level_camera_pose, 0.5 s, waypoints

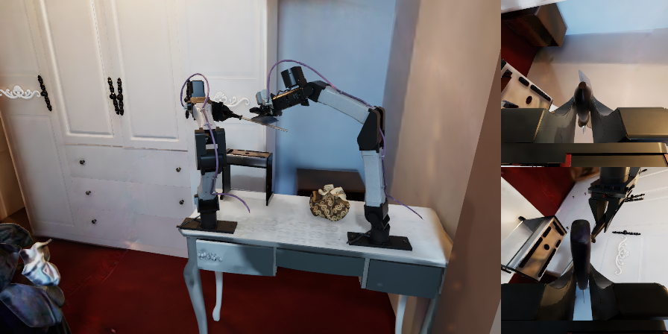R 35 272 1325, -87 39 31, -23 -86 46, 16. L -91 294 1417, 43 25 87, 25 -96 15, 18. Camera 674, 0 35 94, 100 0 0
R509568581413539531477414546016 L477573604543525587525404515018

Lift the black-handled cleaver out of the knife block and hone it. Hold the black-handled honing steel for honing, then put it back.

R511566579413536532477410538000 L477581604547528584510404526000
